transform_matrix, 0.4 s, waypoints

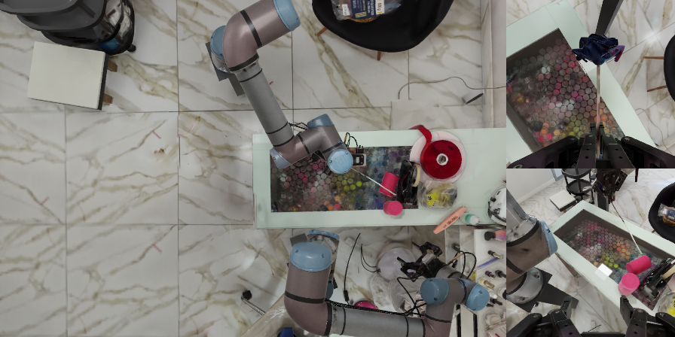R 334 -443 290, -30 40 -87, 91 40 -12, 68. L 227 -55 174, 8 2 -100, 78 63 7, 5. Camera 0 10 1981, -4 0 -100, 94 -35 -4
right matrix: -0.298 0.908 -0.295 0.334 0.824 0.400 0.401 -0.443 0.482 -0.124 -0.867 0.290; gripper: 0.068
left matrix: -0.625 0.777 0.081 0.227 0.780 0.625 0.017 -0.055 -0.037 0.074 -0.997 0.174; gripper: 0.005

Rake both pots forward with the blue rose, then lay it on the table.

right matrix: -0.090 0.937 -0.339 0.328 0.818 0.263 0.511 -0.431 0.568 -0.231 -0.790 0.269; gripper: 0.058
left matrix: -0.454 0.882 0.122 0.255 0.890 0.457 0.011 -0.067 -0.046 0.113 -0.993 0.176; gripper: 0.000
